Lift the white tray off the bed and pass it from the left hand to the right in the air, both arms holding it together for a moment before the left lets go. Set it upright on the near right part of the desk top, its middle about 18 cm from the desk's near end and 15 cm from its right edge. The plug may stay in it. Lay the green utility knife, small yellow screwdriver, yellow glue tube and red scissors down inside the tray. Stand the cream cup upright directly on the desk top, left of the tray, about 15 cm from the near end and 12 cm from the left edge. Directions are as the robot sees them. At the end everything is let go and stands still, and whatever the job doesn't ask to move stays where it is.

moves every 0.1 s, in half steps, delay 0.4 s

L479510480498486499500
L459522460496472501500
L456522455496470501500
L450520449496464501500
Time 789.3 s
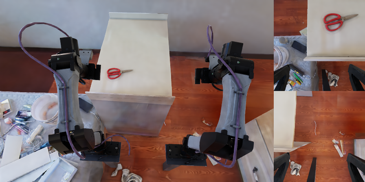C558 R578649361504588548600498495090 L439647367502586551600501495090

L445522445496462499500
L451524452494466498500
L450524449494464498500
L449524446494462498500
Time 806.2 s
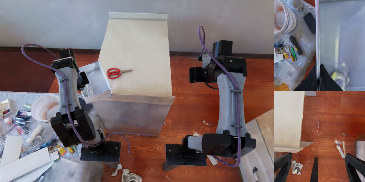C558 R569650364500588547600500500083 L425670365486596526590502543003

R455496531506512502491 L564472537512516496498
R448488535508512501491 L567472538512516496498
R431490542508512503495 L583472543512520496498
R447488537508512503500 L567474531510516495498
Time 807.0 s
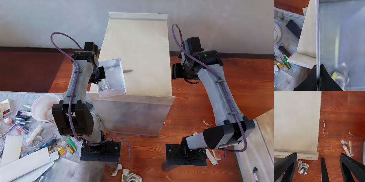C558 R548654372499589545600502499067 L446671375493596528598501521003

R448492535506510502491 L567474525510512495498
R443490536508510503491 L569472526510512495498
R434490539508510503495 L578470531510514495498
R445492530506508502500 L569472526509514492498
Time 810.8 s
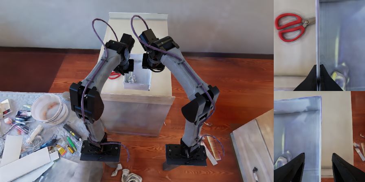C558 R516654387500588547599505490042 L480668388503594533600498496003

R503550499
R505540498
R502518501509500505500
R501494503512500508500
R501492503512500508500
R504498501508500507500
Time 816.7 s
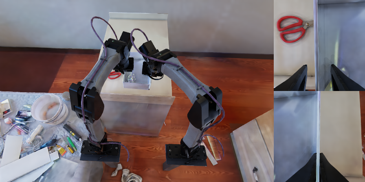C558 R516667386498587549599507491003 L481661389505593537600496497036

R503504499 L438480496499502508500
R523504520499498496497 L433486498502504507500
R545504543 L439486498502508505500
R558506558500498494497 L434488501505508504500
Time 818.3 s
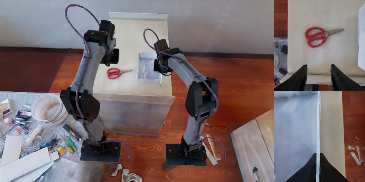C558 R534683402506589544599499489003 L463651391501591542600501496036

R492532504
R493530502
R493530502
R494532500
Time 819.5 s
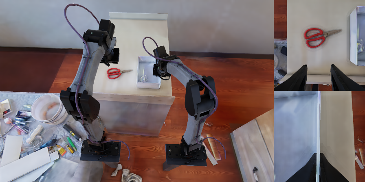C558 R534691404505588547599500490003 L463651391502590543600500496036

R498510495 L498504499
R499510496
R499510496
R501510496496500499529
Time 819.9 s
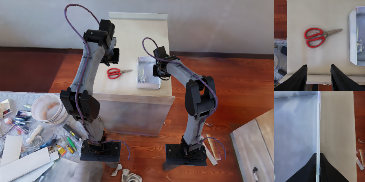C558 R534692404504588547600500491003 L463651391502590543600500496036

R501510496496500499529
R502508494496500499521
R502506494
R502504494
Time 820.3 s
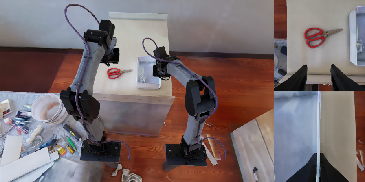C558 R533692404503588548600501492011 L463651391502591542600500496036

R501502496
R503502497
R503500497
hold
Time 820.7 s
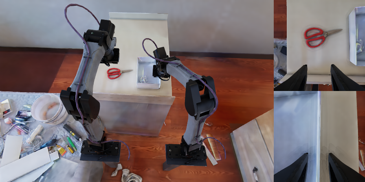C558 R533693404503588547600501492031 L463651391502591542600500496036

hold
hold
R499496502
R499496502
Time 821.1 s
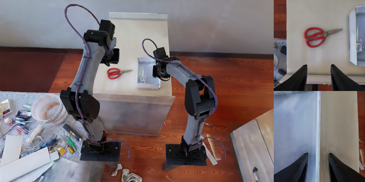C558 R533694403504589546600500492031 L463651391502591542600500496036

R501496504
R501496504
R499496504
R499496504
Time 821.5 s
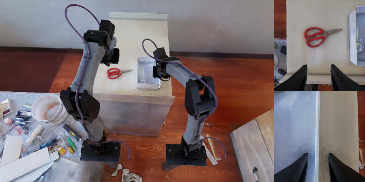C558 R534694403504589546600500492031 L463651391502591542600500496036

R499496504
R501496504
R501496503
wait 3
R501470496 L501508504499510502500
R501440490 L499518510497520501500
R503414486 L501524515497530501500
R519408470 L499524523497534501500
R533410452 L500522525500538500500
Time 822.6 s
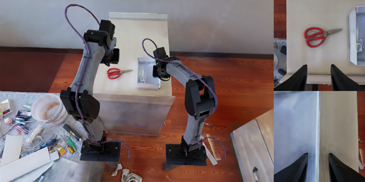C558 R533693403504589546600500492031 L463652391502591542600500495036

R539412441 L502520526500538500500
R554426436 L502520524502540501500
R561442432 L502520524502540501500
R568460424498496499500 L502520524502540501500
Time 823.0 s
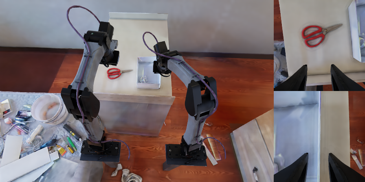C558 R534682402504588547600500492031 L463656393506593537598501482036

R568476418496494499500 L502520524500540500500
R565484421496492501500 L502520524500540500500
R562484424496492501500 L502516524503540499500
R559482425497492501500 L502508524504540499500
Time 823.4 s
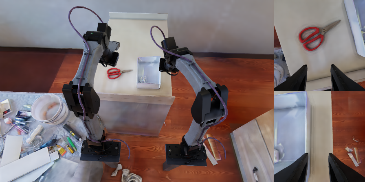C558 R543671395505587548599500490031 L462661395511594533594501465036

R556482424497490501500 L502504524506542500500
R556484422496490501500 L504506527504542499500
R556486424496490501500 L503510522503540499500
R554488423495490502500 L502512520502540501500
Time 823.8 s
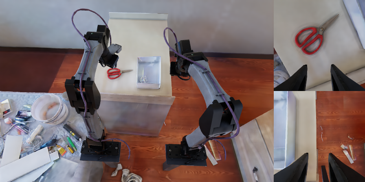C558 R555667385507587549599498490031 L462667398516595527586500449036

R552490423495488502500 L501512515502540501500
R548490421495486502500 L501510517502540501500
R545492423495486502500 L501512517502542501500
R540494427494486504500 L499512516500540500500
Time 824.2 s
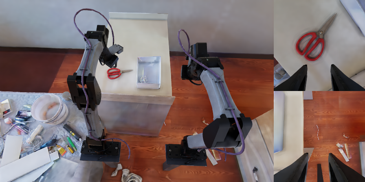C558 R567662375508587549599497489031 L462671402519595524576501434036

R517502449494486504500 L499518515500544500505
R494508468496486505500 L499522516499548502505
R481510483498486506500 L499534516497552501500
R481508487498490506500 L498540518497554501500
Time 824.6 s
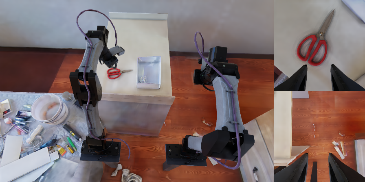C558 R579658365509586550599496489031 L461675405521596519562502422036

R484508486498492506500 L499528510498542499500
R484508486498494506500 L501524503496532499500
R487506489500496506500 L503518499499522497500
R492504493 L502518501499518497500
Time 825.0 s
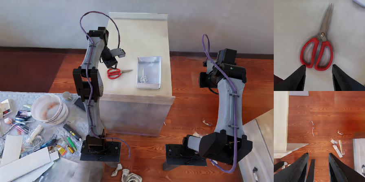C558 R580658363507587548600496493031 L461681409522597513543503410040

R496502499 L502520501497514497500
L501526503497512497500
L501526503497510497500
L501522503497510497500
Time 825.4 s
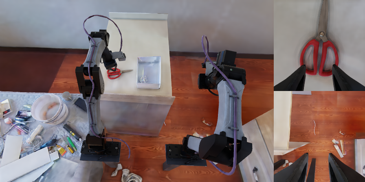C558 R578659361504587548600498495031 L461686409522597509531502405040

L501520503497508497500
L501522503497508497500
L501516503497506497500
L502508501499506496500
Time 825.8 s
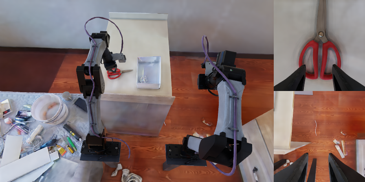C558 R578659361503587548600499496031 L461689410522597507526501404040

L502504501
hold
hold
hold
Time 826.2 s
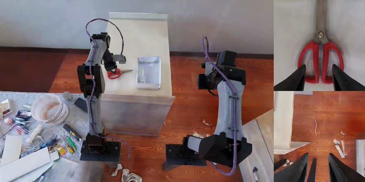C558 R578659361503587548600499496031 L461692410522598505524500403040

L498508495
L492516491
L492522491
L497514497
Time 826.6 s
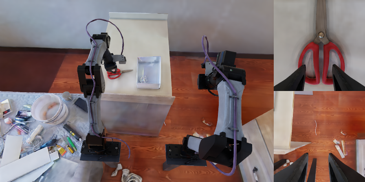C558 R578659361503587548600499496031 L461692410522597505522500403040

L501498504507500498500
L504494508507500498500
L502496505506500500500
L502498505506500500500
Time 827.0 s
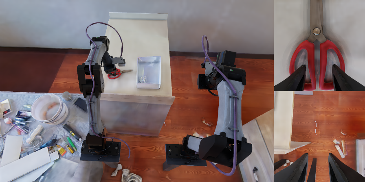C558 R578659361503587548600499496031 L459697408523597501523496403040

L502504505506500500500
L502508505
L502508505
L502508505
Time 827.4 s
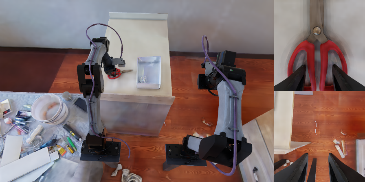C558 R578659361503587548600499496031 L459698408523597502523497403040

L502508505
L502508505
L502508505
L502508505
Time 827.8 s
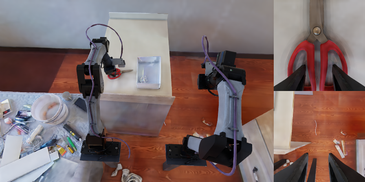C558 R578659361503587548600499496031 L459698408523597503523498403040

L502508505
L502508505
L502508505
L502508505503500499460
L502508505503500499460
L503508499500500500471
L503508499500500500471
L503508499500500500471
L503508499
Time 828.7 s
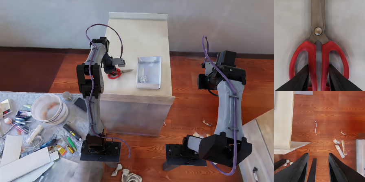C558 R578659361503587548600499496031 L459698409523597504523499403029

L503508499
L503508499
L503508499
L503508499
L503508499
L503508499
L503508499
L503462499505488498490
L502414501512476496490
L502370501517466493490
L504326501525460494490
L504342501525468494490
L518352491521464494490
L530372481513456494490
L554394478508448494490
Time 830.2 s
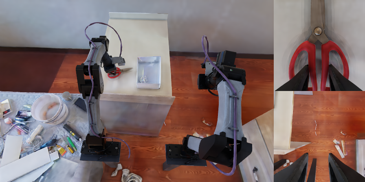C558 R578659361503587548600499496031 L459690410524597510533501406029

L572404476508444496490
L582424471506442496490
L579438474506438496490
L548450483507448498490
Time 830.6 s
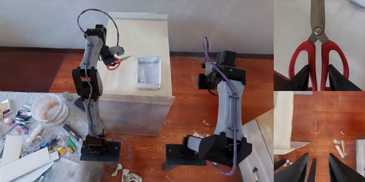C558 R578659361503587548600499496031 L462674410523595521550507414029

L548462485505446498490
L553468486506444496490
L543468491508452496490
L554468489510452495490
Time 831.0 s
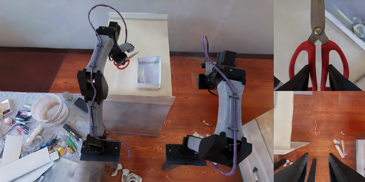C558 R578659361503587548600499496031 L478669405520595522567503426029

L562464492512448496490
L551466494512454496490
L556464496513452494490
L562466498513448494490
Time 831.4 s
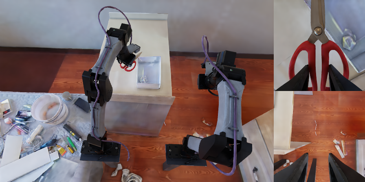C558 R578659361503587548600499496031 L487670402516596522580500440029

L549468504513452494490
L554478502510450495490
L561490495506448496490
L547490499508456496490
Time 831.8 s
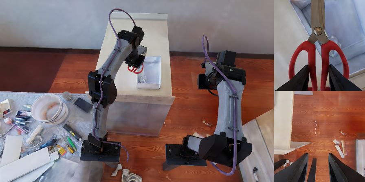C558 R578659361503587548600499496031 L498669399514596524590498456029

L540498499507458498490
L534502499507460498490
L528522505506464502490
L525542508505470504490
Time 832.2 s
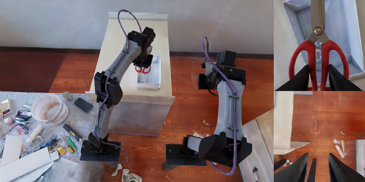C558 R578659361503587548600499496031 L509670397512596526596496473029

L518556510504480506490
L513562513504486508490
L509556518504490506490
L507530522509492503490
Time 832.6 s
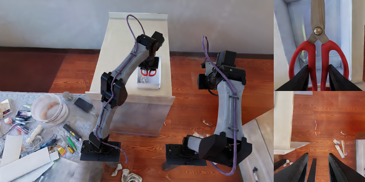C558 R578659361503587548600499496031 L514674395508597525599495487029

L506520521509492503490
L506516519509494503490
L505520516509494505490
L502522513506496506490
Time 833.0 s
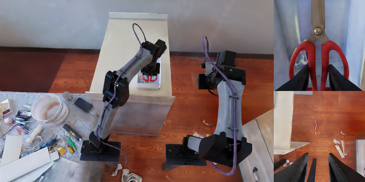C558 R578659361503587548600499496031 L516686394504598520600498491029

L502518511506496506490
L502512511509496505490
L501512511509496505490
L501510509509496505490
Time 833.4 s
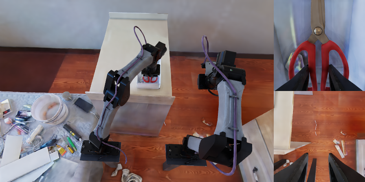C558 R578659361503587548600499496031 L517690395504598520600498491029

L501506511509496505490
L499506508507496504514
L499506508507496504510
L499506508505496504509
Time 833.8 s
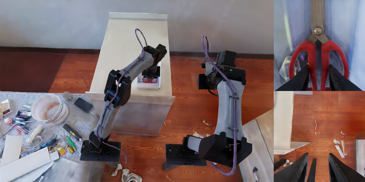C558 R578659361503587548600499496031 L517693395503598519600498491029

L499502508505496504500
L499500508505496504500
L500498506505496504500
L497496508508496503500
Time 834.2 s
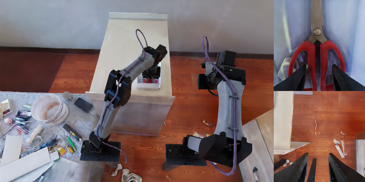C558 R578659361503587548600499496031 L517693396503598520600499491039

L500494506506496502500
L501494504
L497496501
L497496501
